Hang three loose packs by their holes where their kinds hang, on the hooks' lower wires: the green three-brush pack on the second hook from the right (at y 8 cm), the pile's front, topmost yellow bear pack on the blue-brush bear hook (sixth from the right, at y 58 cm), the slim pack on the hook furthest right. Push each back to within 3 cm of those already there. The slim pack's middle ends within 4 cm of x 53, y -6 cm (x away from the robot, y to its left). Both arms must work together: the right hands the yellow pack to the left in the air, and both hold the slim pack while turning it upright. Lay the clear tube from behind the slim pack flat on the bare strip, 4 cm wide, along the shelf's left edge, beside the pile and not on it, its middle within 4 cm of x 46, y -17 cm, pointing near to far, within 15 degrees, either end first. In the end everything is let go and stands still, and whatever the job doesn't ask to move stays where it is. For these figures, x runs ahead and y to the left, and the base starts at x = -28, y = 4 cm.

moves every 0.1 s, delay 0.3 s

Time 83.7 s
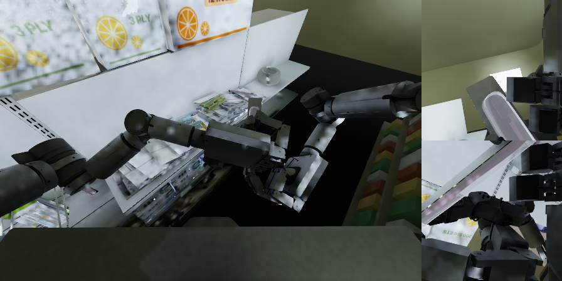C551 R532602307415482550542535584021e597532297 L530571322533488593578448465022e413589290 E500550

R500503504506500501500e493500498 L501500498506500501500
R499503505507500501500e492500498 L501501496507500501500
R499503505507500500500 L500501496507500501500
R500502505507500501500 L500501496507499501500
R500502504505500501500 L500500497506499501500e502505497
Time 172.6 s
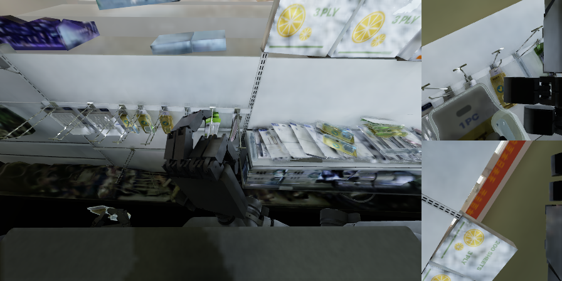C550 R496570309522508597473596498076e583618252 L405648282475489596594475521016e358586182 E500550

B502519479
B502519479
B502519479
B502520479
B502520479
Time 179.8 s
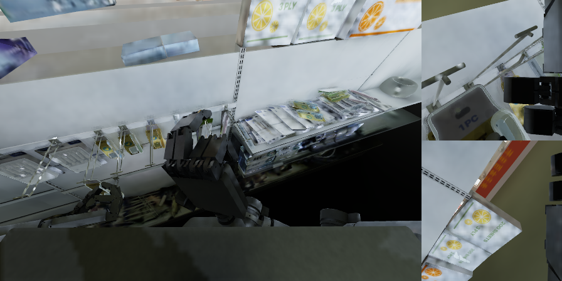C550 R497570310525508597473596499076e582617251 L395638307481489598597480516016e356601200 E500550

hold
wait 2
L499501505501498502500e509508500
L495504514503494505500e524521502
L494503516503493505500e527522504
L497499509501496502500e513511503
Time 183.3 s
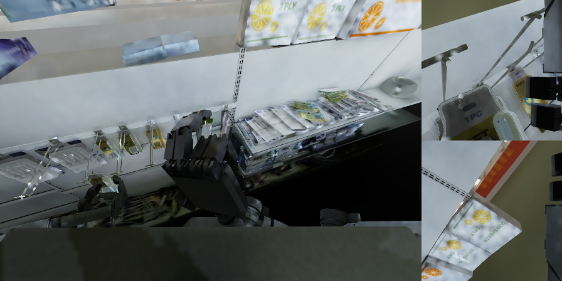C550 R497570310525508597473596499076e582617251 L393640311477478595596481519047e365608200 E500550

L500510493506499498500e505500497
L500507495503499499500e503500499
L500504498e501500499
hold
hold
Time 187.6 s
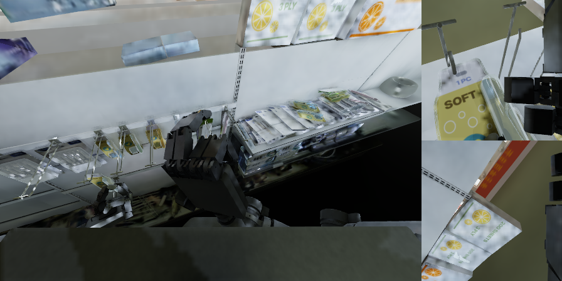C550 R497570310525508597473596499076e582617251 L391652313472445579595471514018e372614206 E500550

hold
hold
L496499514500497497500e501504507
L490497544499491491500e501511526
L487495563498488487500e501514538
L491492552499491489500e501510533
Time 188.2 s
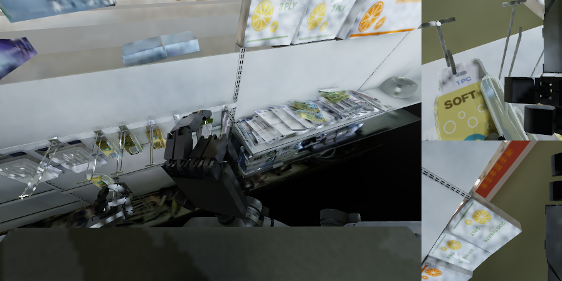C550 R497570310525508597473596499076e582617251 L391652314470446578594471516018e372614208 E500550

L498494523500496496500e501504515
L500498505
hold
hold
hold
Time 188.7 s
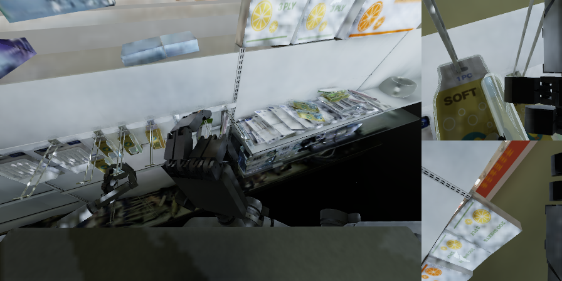C550 R497570310525508597473596499076e582617251 L386650335451454574585458530018e373619220 E500550

L498500504e501501505
L492501517501500501500e503505519
L486502531501500502500e506509534
L485500540e508508544
L487497542e508505547
L492497535500500498500e507501540
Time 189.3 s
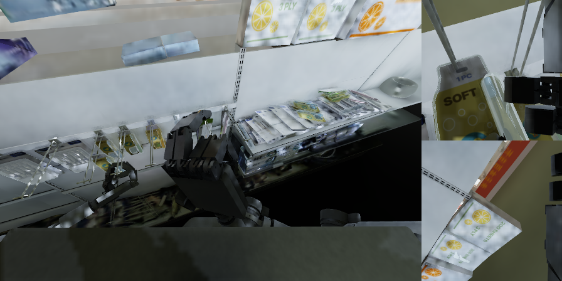C550 R497570310525508597473596499076e582617251 L385651340452453574586459529018e374620225 E500550

L496496523e505500527
L498498509e502500509
L499499502
hold
hold
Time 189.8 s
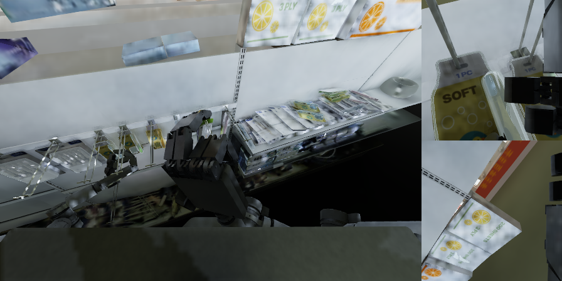C550 R498570310525508597473596499076e582617251 L380651356452453574586458529018e377622244 E500550

hold
L500500499500500500533
L499500498500500500533
L500499498500500500510
L500500497
L500500497
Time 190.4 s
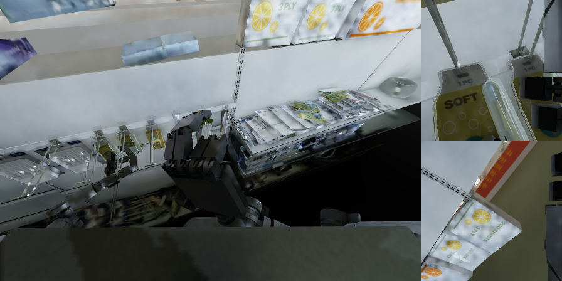C550 R497570310525508597473596499076e582617251 L380651356452453574586458529045e377622244 E500550

L499500498
L499501498
L500501497
L500500497
L499500497
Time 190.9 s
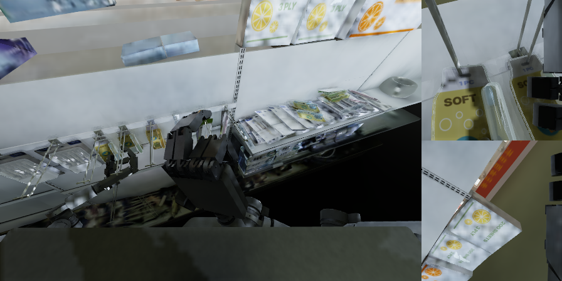C550 R497570310525508597473596499076e582617251 L380651355452454574586458529051e377622243 E500550

L499501497
L500501498
hold
hold
hold
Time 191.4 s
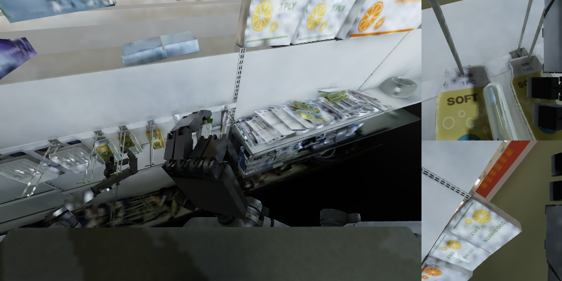C550 R497570310525508597473596499076e582617251 L380652354452454574586458530051e377622241 E500550

hold
L501500494e499500492
L506501479501500502500e496499474
L513502463e493496456
L518503454e491492449
L519502456499500498500e492489454
L514502470498500497500e494491470
L506502488e497496488
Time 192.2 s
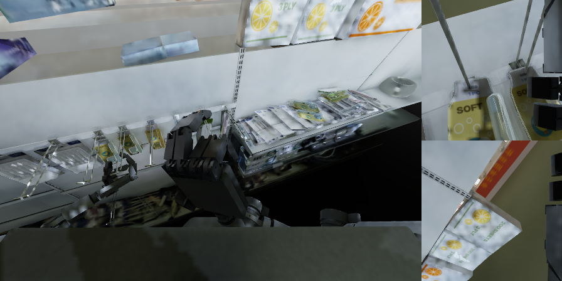C550 R497570310525508597473596499076e582617251 L381651345452452573586459530051e375622231 E500550

L501501497
hold
hold
hold
hold
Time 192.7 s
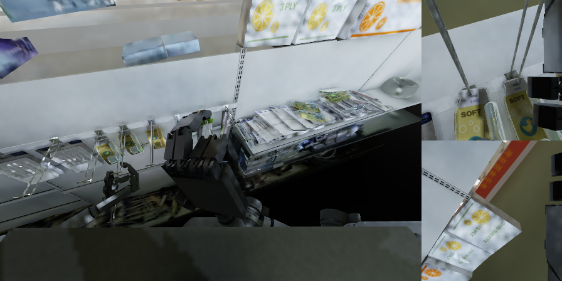C550 R497570310525508597473596499076e582617251 L388652332451454574585457530051e373618218 E500550

hold
hold
hold
hold
hold
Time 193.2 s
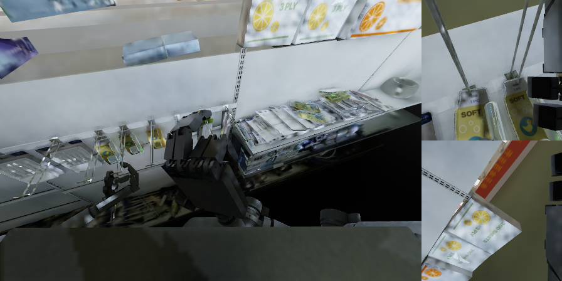C550 R497570310525508597473596499076e582617251 L388652332451454574585457530051e373618218 E500550

hold
hold
hold
hold
hold
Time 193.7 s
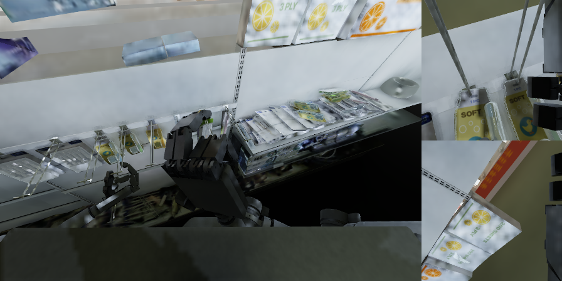C550 R497570310525508597473596499076e582617251 L388652332451454574585457530051e373618218 E500550

done
